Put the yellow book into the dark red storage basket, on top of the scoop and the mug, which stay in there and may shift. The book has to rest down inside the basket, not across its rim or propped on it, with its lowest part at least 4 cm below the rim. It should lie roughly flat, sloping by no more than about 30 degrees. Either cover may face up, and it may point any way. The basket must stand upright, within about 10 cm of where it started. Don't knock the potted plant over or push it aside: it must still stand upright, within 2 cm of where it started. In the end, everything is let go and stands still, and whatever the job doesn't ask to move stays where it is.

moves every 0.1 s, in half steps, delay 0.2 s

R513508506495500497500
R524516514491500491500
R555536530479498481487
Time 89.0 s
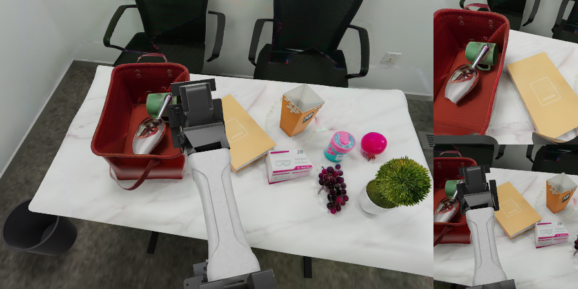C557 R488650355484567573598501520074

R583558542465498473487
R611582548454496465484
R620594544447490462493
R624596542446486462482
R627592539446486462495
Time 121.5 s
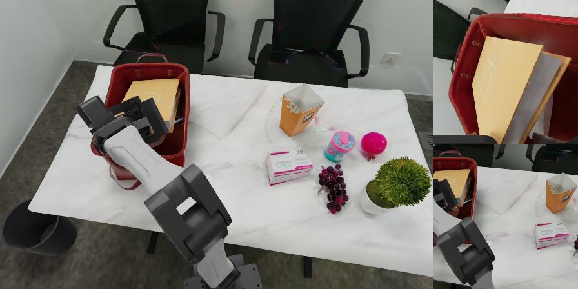C557 R437660372507565576542567438074

R512572470429480501500
R515574467432484503500
R517568465434488504500
R517550465446492504500
R515534469454494503500
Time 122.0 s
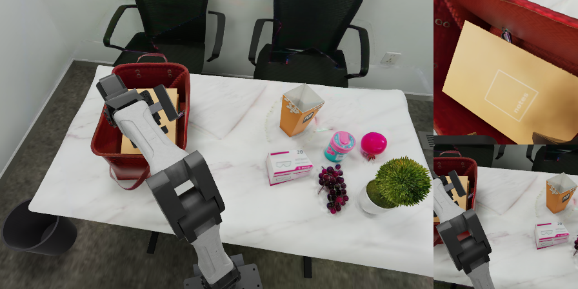C557 R440669371500587550546544423074

R519518469466496501500
R520508473474498500500
R526498472479500497500
R529488475481500495500
R525454478485502496500
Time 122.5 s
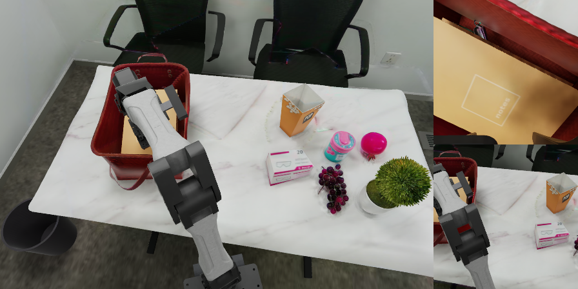C557 R445672368500594534547530417074

R519424477490502498500
R511412464490500498500
R508418446488500498500
R509448438485500494500
R508472434483500495500
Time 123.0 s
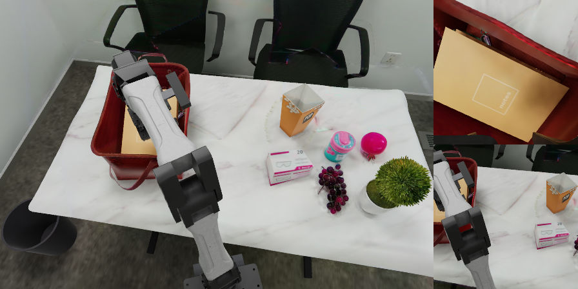C557 R447655367500594535546531417074

R504488447485500496500
R502488463490502500500
R501484480
R500484486
R498482488
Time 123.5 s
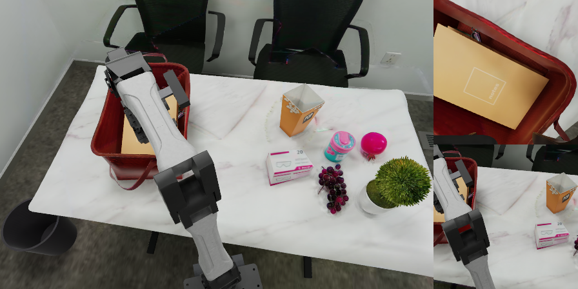C557 R448654360503596528548523415074

R496482490
R496484490
R497486492
R497492494
R497496496
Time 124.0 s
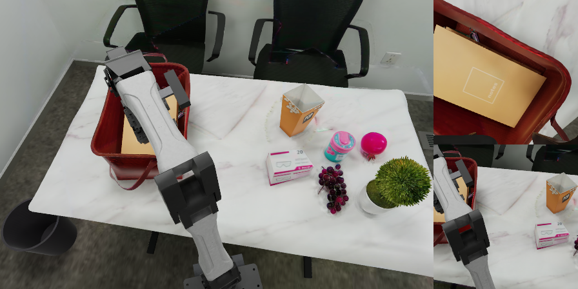C557 R448652359502596528546524415074

hold
hold
hold
hold
hold
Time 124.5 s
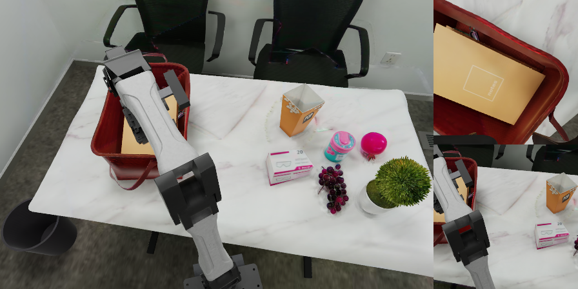C557 R448651358502596528546524415074

hold
hold
hold
hold
hold
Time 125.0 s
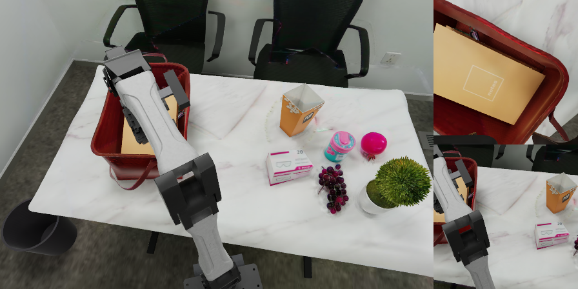C557 R448651358502596528546524415074

hold
hold
hold
hold
hold
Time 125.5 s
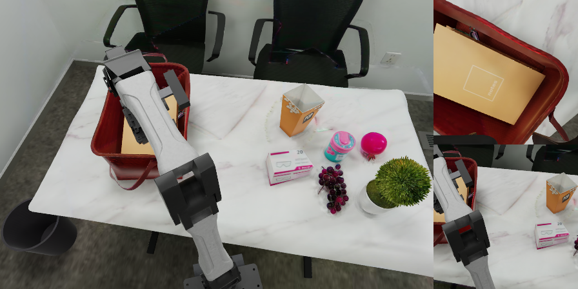C557 R448651358502596528546524415074

done
